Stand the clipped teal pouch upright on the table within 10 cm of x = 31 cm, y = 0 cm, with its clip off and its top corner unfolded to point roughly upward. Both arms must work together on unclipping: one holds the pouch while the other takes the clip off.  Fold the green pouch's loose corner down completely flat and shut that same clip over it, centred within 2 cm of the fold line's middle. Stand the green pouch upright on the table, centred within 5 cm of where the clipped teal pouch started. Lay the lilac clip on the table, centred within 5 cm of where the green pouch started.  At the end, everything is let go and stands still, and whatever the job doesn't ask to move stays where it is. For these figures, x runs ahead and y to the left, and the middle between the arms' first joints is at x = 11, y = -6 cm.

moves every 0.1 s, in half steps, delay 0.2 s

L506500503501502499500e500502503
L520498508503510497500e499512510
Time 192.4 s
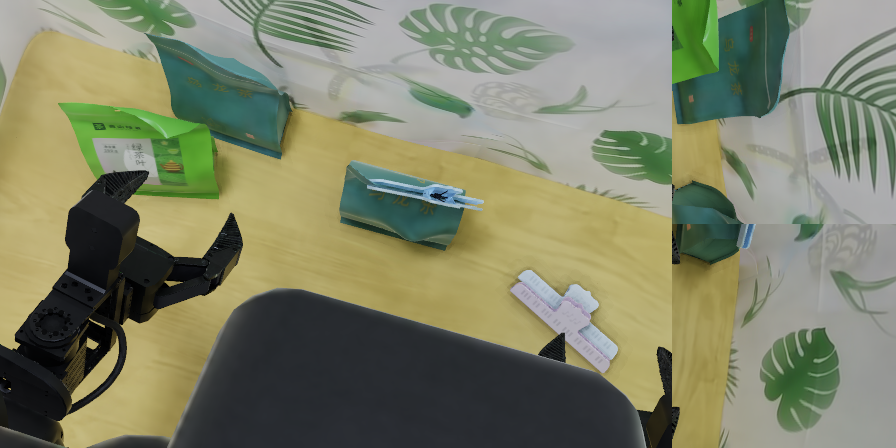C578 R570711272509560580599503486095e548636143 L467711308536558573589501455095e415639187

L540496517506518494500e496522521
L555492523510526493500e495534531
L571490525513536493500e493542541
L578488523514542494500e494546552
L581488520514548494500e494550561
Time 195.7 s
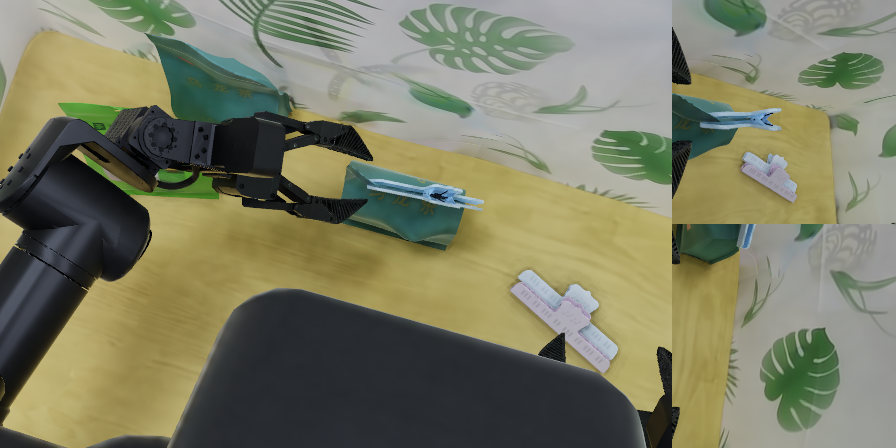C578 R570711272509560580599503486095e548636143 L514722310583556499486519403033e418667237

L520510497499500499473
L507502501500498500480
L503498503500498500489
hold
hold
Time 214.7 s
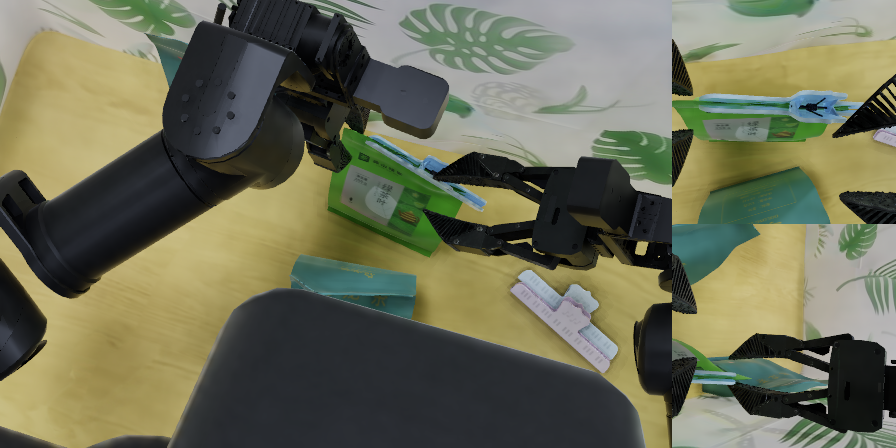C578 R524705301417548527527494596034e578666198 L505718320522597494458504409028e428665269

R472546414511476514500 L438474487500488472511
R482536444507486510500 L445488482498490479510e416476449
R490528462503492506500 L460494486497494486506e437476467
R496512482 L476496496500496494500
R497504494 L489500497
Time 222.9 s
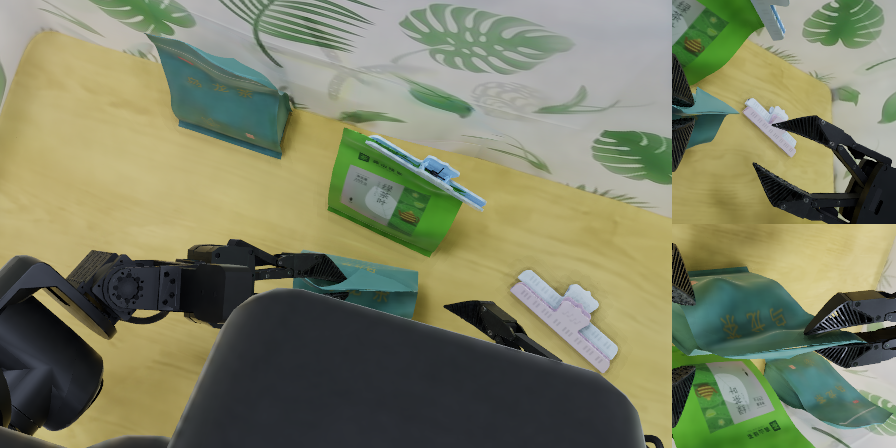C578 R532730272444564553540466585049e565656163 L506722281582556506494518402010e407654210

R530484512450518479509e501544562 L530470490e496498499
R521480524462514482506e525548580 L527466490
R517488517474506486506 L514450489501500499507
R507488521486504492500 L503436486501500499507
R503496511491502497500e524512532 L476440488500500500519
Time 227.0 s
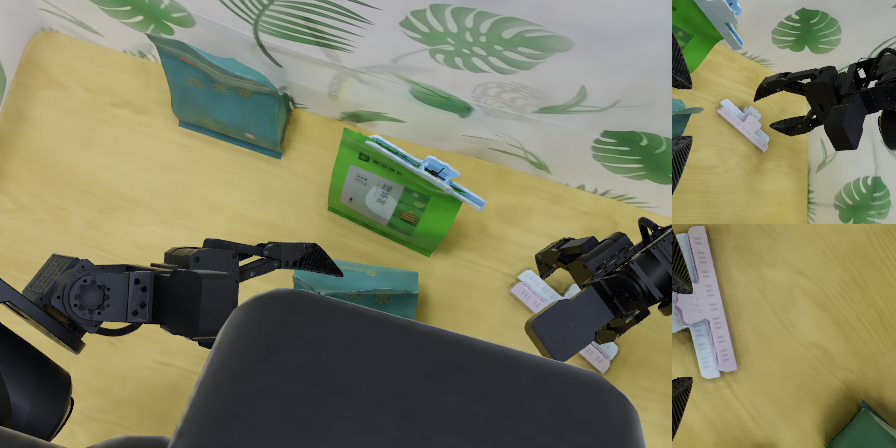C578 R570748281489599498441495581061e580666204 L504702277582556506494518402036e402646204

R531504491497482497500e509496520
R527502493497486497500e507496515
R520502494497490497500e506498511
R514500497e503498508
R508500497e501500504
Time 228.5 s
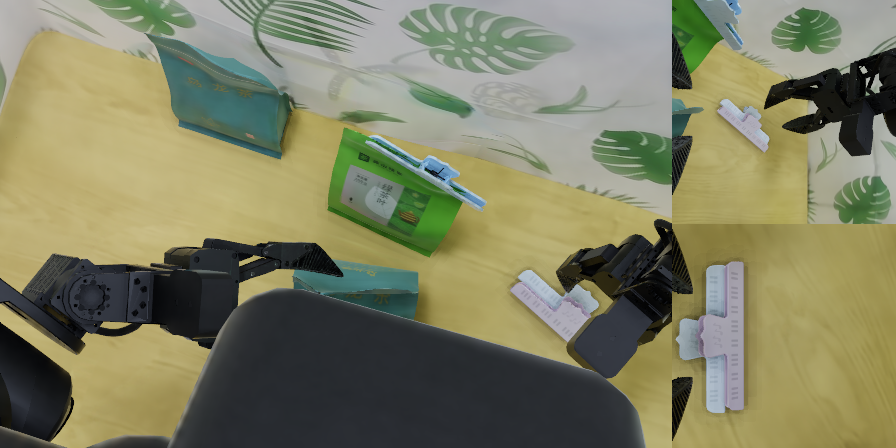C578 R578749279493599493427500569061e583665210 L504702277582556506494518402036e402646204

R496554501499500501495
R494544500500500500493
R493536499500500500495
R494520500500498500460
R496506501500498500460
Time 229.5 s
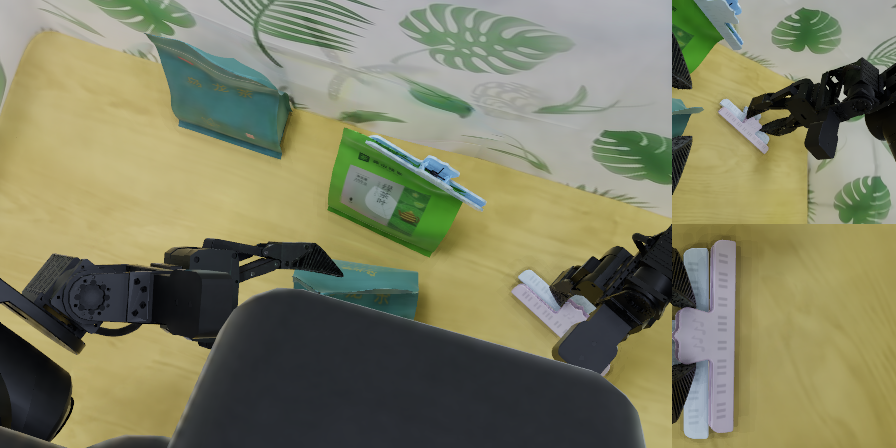C578 R578764279493599492427500569041e582665214 L504702277582556506494518402036e402646204

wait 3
R497480500
R493460501
R485440507500518508490
R480430506499534516490
R483446506497552523490
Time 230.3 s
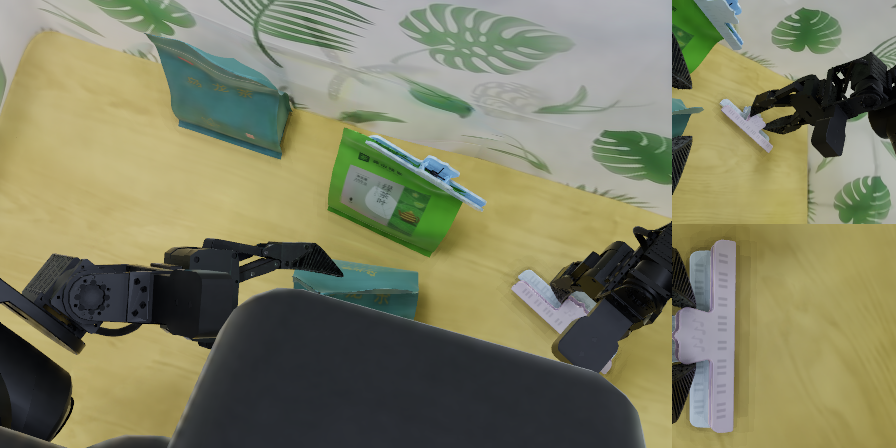C578 R576756279491599491430500572041e581665211 L504702277582556506494518402036e402646204

R483468506497564528490e488504461
R486476503497566528490e491502455
R491476497495564526490
R490476499493566527490
R482476504496566530490e464506454
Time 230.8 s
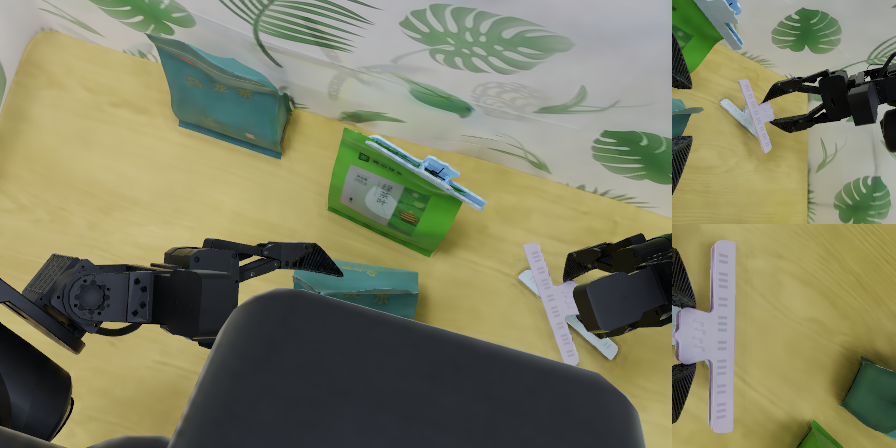C578 R573745282466594501480492598041e576667203 L504702277582556506494518402036e402646204

R482472504499566530490e468502447
R487470499497564525490
R484454502505566527490
R486466503506538517490e470496454 Le500500500
R487464499506538517490e474490447
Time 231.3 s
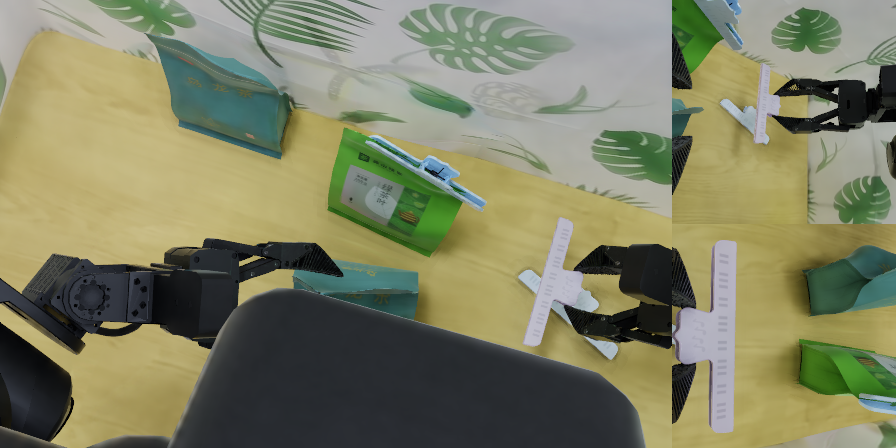C578 R569737285451583527541495591041e566669192 L504702277582556506494518402036e402646204

R494474497504526510490e490490459 Le500500500
R494492492501510504490e505492472 Le500500500
R492462500510526510490 L503488514504494496500
R494460503511526508490e477488458 L503488514504494496500e504498493
R494486494503510503490e508488469 L500494506e503500497
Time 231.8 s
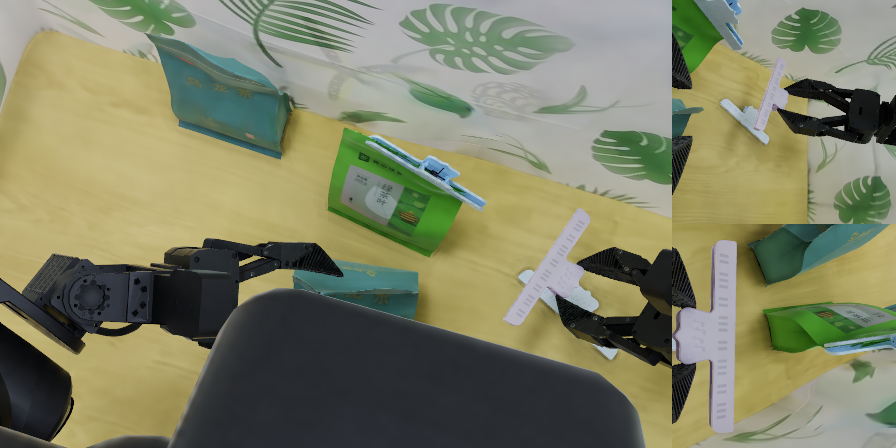C578 R567729286451576544562495578041e559667183 L504701277583556507495520402036e402645203

R493462499509526508490 L504486516504494499500
R493458504510526510490e473484462 L504486516506494497500e507500493
R484442499514536514490e446474447 L507476527508488494500
R484414504523552517490 L510466541511480491500
R455400506527558521490 L512456548515478490500
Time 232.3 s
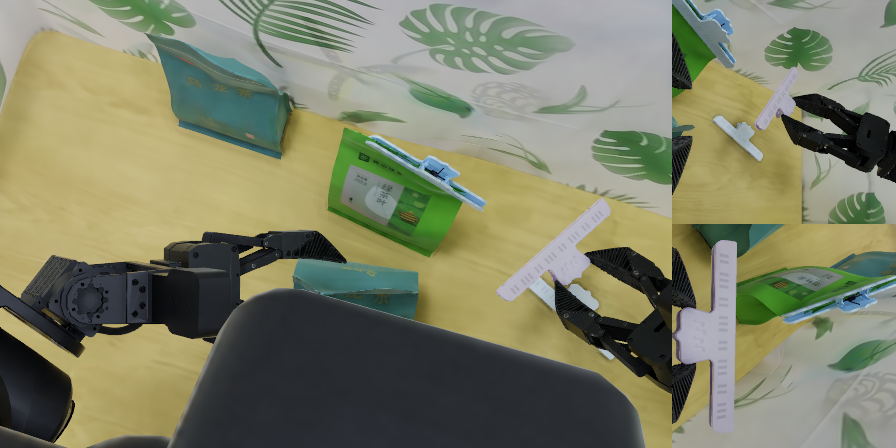C578 R566718288458567562579494560041e551662172 L505698281584553514501524403036e404645201

R434406502524556521490e456420399 L512456545515480490500
R395432504514536517490e469432423 L510466532510484493500e493496501
R371458503507518510490 L507474524507488496500e483496509
R380472511504506507490 L504488507
R395486510501500507490e507492490 L501496501
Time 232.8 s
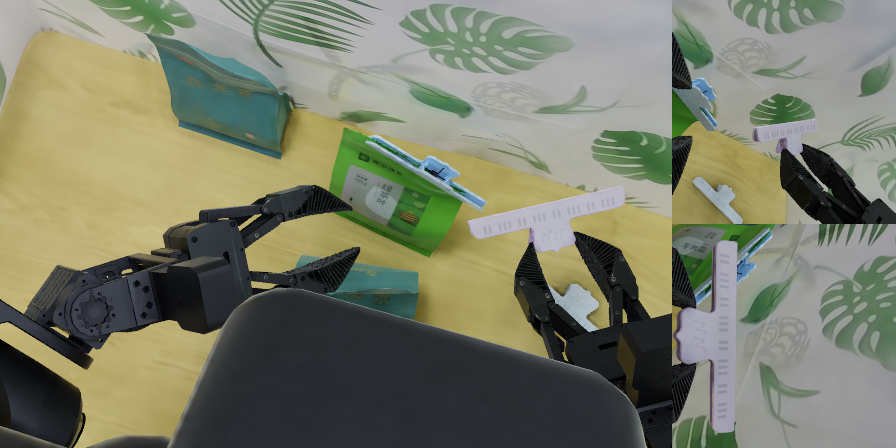C578 R552699292482549585597498522041e540650156 L507689291583545533518534408036e407645198

R432492509e531502494
R449494506 Le485498513
R477494506 Le485498513
R492496503e513502498
Re513502498
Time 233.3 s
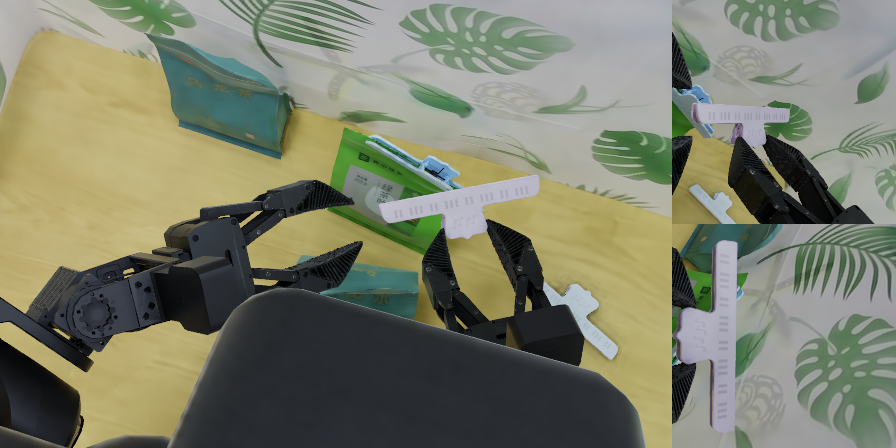C578 R532696294481547586598501521041e539648154 L507688292583544534519534408036e404644200

hold
hold
hold
hold
hold
hold
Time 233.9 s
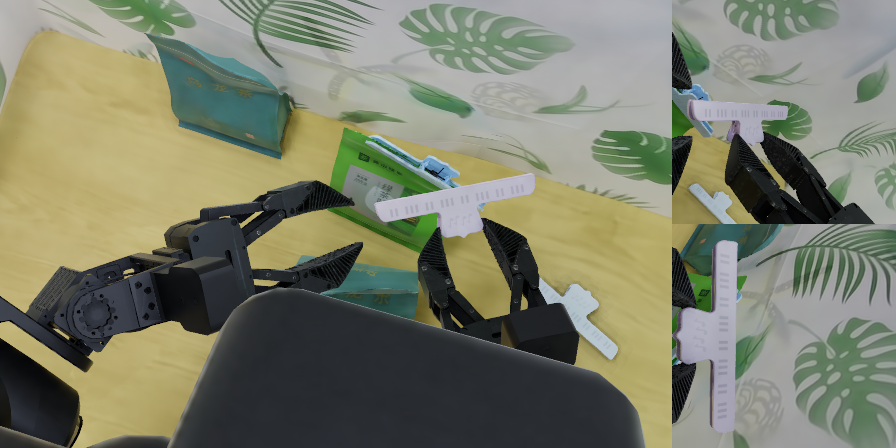C578 R532696294481547586598500521041e540648154 L507688292583544534519534408036e404645201

hold
L516506507507500501500
L534514514513502504500
L545520516510502504500
L547520521509502503500
L541516518506500500494e516534532
L531514517501500499494e510526530
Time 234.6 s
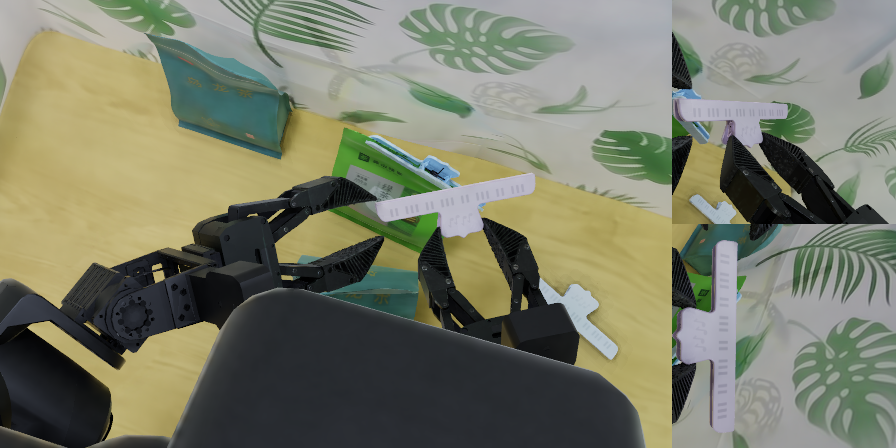C578 R532696294481547586598500521041e541648154 L514691294582544536517541410036e406649204

L516508507500502500465
L504502504501500501468
L501502501500500500479
L501502501500500500483
L500502500500500500483
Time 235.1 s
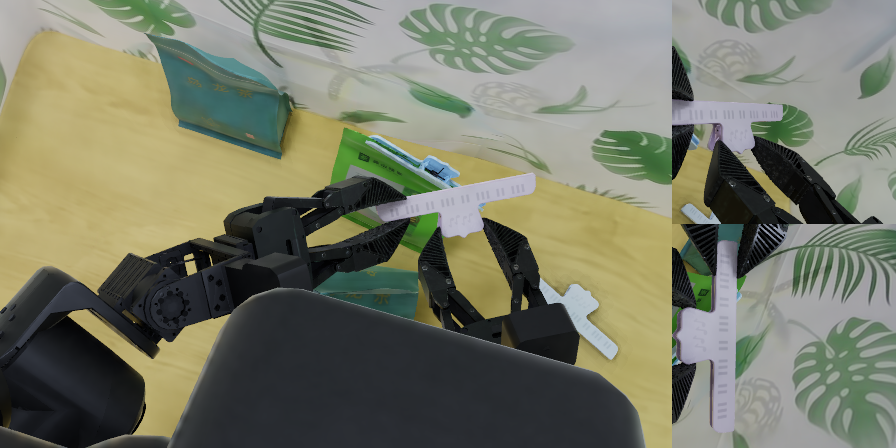C578 R532696294482547586598500521041e541648154 L519693297582544537517542411018e408654208

L500500500500500500483
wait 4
R500500500500500500518
R500500500500500500518
R500500500500500500515
R501500499500500500507
hold
hold
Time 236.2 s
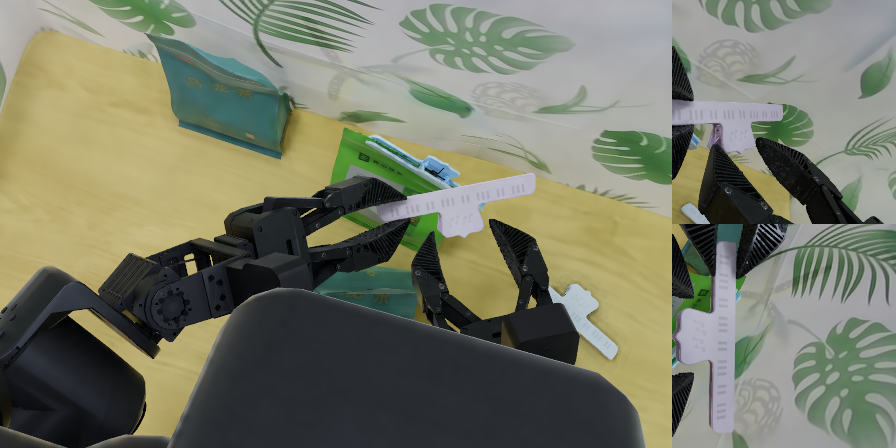C578 R532696294481547586598500521056e541648153 L519693297582544537517542411018e409654208

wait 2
R504494484
R508486472
R511480455e545458457 L479502502497492497490
R511476443e560444447 L456504502493484493490
R507482450499498499505 L412510498484468487490
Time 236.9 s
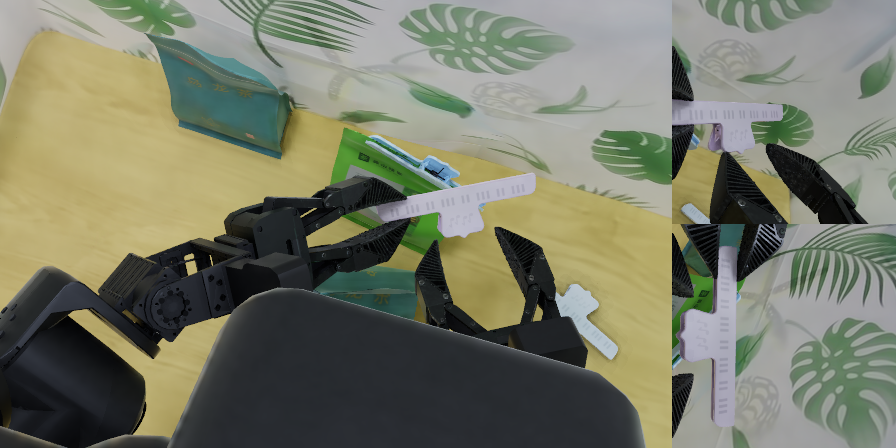C578 R533693291482546587598501520057e542645151 L518693297582543538519542411018e408652207

R505490463499500499505 L380512497480456483490e471412424
R504496482e538482487 L358522493477450483490e474400427
R500502492e545496497 L353526490476450482490
R496500499 L353542493476450482490
L356556499477450483490e495448470
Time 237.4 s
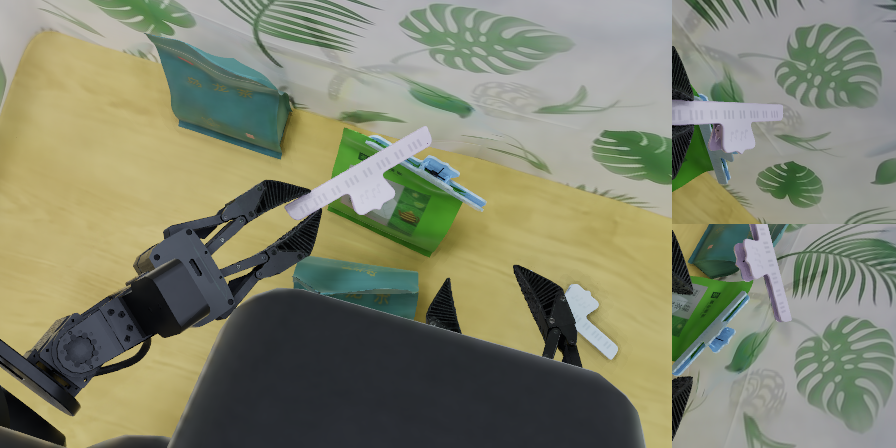C578 R535689282483546587598500520061e552636143 L494693298572537559554524419018e404637193

L370576504479454485490e489480497
Re524502504 L388592506480460486490
Re528502503 L407608515483464486490
L421616521486468489490e503558537
L437624525489474489490e496568552
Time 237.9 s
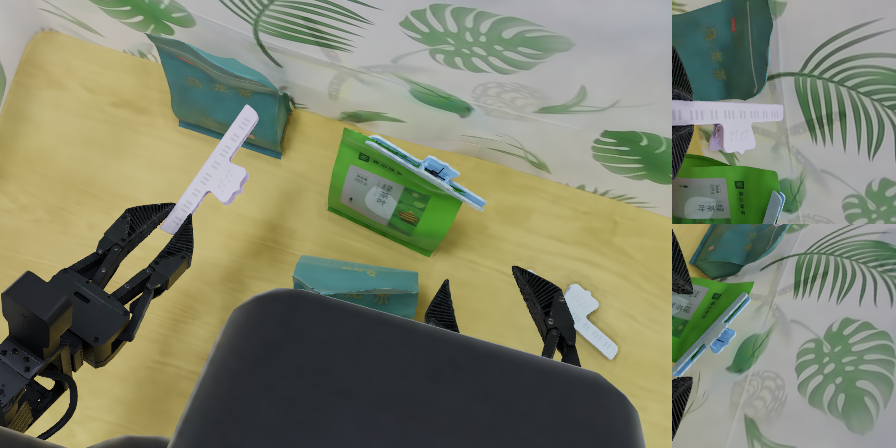C578 R535689282482546587598500520061e556636143 L461710299549540577585498447018e406631187

L448628525490480490490
L449628526490478490490
L449626529491476492490
Re520502503 L461614523493482493490e525570569
Re520502503 L472598520494486494490e518560573
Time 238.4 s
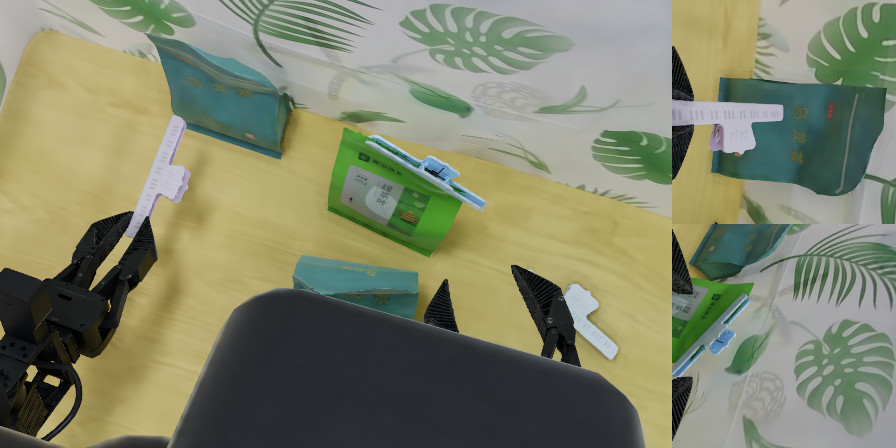C578 R534689282482546587598500520061e558637143 L443745305533545583595484471018e412649199

L485578513497494497490
L496564507
L499550504
L499540504e512524545
L501520504e497512528
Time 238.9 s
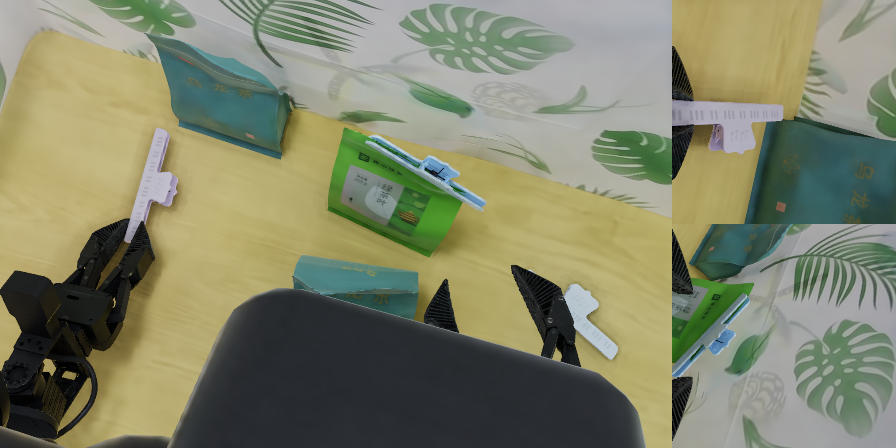C578 R534689282482546587598500520061e560637144 L439763307529546584596480478018e419661212

L503508503
hold
hold
hold
hold
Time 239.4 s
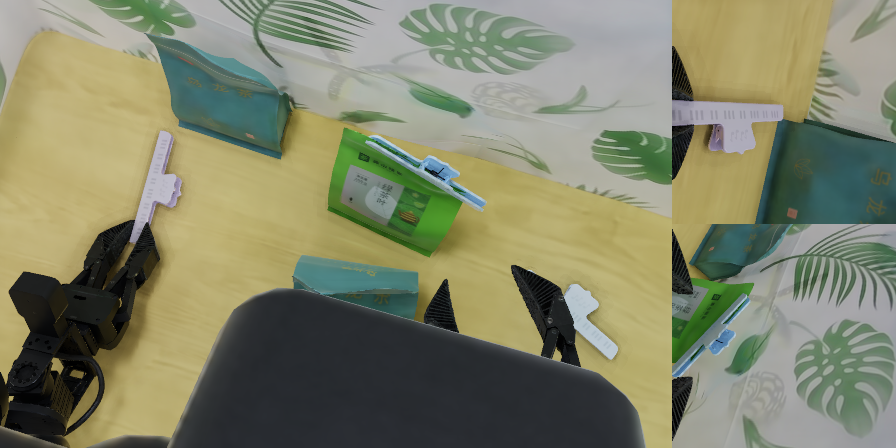C578 R534689282482546587598500520061e560637144 L439767308529545584596480478018e420664217

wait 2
L500500500499500501517
L500500500499500501517
L498478487500500500516
L493458476500500500508
L488436463500502500506e432442450
L485420458e424428449
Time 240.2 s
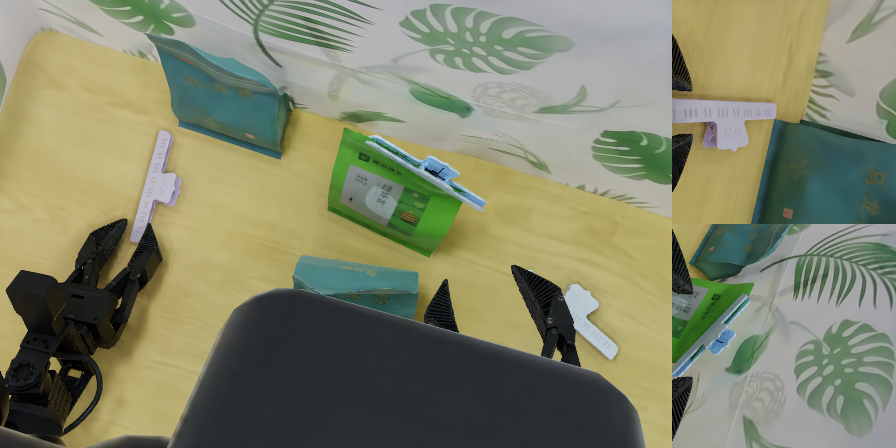C578 R534689282482546587598500520061e560637144 L439764307528546584596481478034e417661215

L497436460
L498458467
L497478486
L499492496
hold
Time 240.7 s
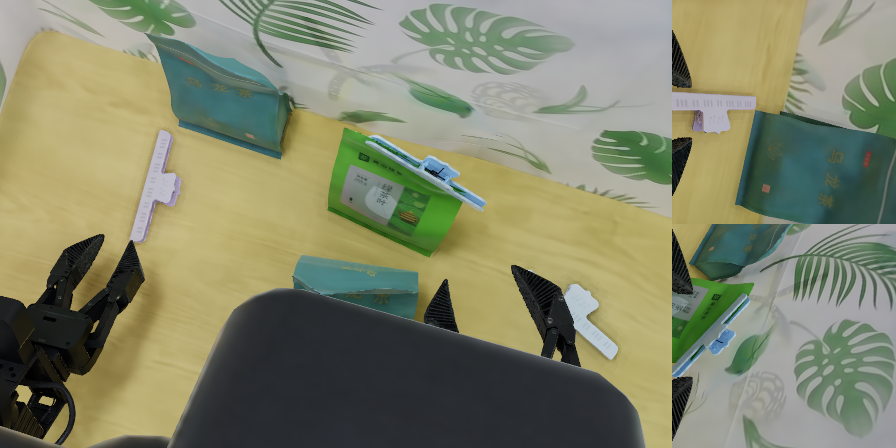C578 R534689282482546587598500520061e560637144 L436750300529545584595480477038e406650205

hold
hold
hold
hold
hold
hold
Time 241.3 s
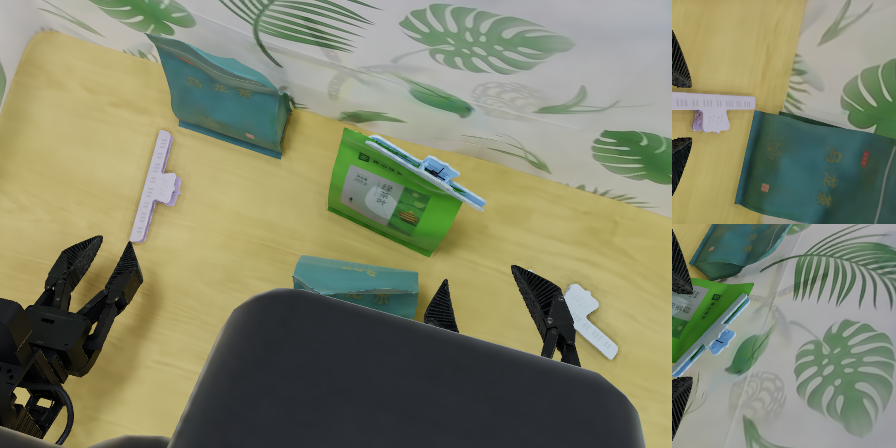C578 R534689282482546587598500520061e560637144 L436749300529546584595480478038e405649204

hold
hold
hold
hold
hold
